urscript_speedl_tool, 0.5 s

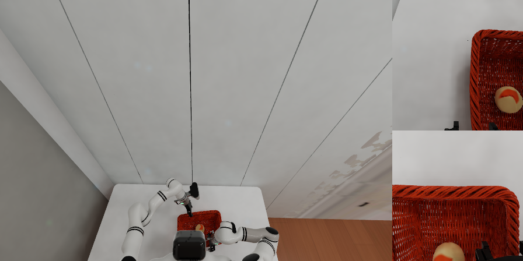R 89 1246 233, -18 98 3, 11 5 -99, 51. L -25 1205 409, 22 97 -6, 10 -9 -99, 50. Camera 1320, 1 73 69, 100 -1 0

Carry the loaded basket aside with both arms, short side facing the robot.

speedl(in_tool([0.001, 0.010, -0.001, 0.00, 0.00, 0.00]), a=5) # right
rq_move(48) # right
speedl(in_tool([0.002, 0.009, 0.044, 0.00, 0.00, 0.00]), a=5) # left
rq_move(51) # left
